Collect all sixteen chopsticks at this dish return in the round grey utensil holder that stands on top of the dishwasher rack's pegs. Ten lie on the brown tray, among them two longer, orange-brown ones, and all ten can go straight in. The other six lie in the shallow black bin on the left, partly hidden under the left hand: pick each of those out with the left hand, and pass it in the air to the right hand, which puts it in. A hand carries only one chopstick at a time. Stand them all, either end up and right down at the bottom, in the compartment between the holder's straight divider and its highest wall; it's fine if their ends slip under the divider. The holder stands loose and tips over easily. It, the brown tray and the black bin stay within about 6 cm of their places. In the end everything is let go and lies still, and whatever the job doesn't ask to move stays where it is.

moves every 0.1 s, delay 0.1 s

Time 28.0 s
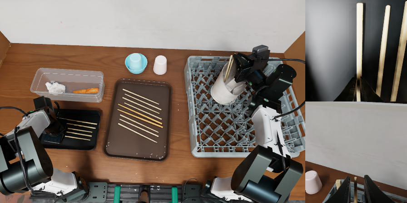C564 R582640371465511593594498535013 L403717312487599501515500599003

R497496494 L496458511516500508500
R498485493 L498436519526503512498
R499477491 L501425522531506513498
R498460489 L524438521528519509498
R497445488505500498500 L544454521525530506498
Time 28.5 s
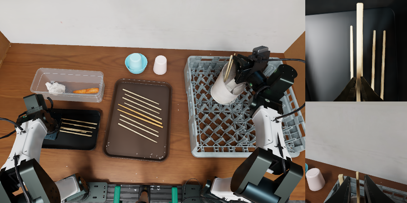C564 R582640369465514593594502535013 L402698318475593528518476595003

R478451483507496498500 L561469521521540504498
R460467478507493500500 L566472521520543504498
R446488475505490502500 L569472521520544505498
R439505475502489504500 L569472520521545505498
R440515476501489505517 L570472518523544505498
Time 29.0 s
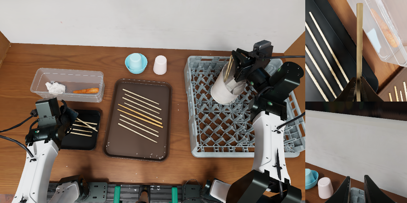C564 R571626362459507591591496541013 L424684327490578562560454566003

R442517477501489506517 L571473517524543506498
R444518477501490506509 L573473515525543506498
R445519477500491506500 L572474514526542506498
R447520477500491506500 L572476512527540507498
R448520478500492506500 L573479510528539507498
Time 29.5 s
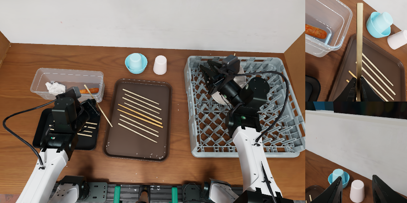C564 R546632352441501581581497559029 L451673338524551583583446509003

R449521478500492506500 L572483508528538507498
R450522478499492506500 L570485507529537507498
R453520485499494506500 L570486506530536507498
R455518491499495505500 L570487504531535507498
R461515504498498504500 L569487503532533507498
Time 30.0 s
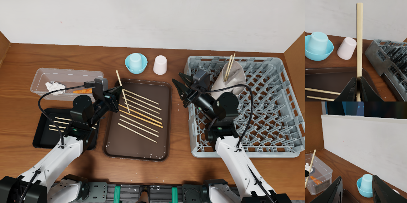C564 R522638343428493569569497572029 L478664347559516579577460451003

R468517514495501503500 L568483504534532506498
R475512520495503502500 L561477504533529504498
R480500522498504502500 L552477502530525504498
R483490522501504502500 L538480498523520503498
R484489521502504502500 L528482495518515503498
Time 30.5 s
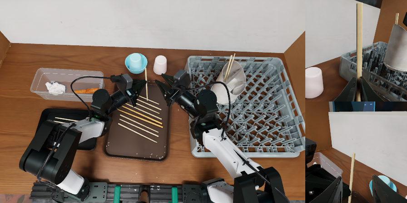C564 R509644347425496566566500575029 L501661353582493557556486418003

R487492517501504502500 L518484492513511502498
R490494514501503502500 L512485492510508501498
R494494510501503502500 L508486492509506501498
R496494507501503501500 L506486493508504501498
R497494505 L506486494507504500498
